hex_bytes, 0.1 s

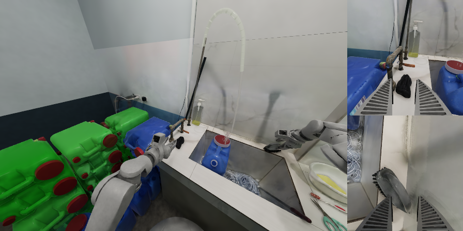R 805 566 534, 26 84 48, 40 -55 73, 55. L -16 450 462, 36 37 85, 92 0 -39, 50. Base. Camera 637, 0 50 87, 100 0 0

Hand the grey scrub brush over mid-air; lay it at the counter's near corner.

8047FB8078007FE7EF88A800800800800800800945800800800
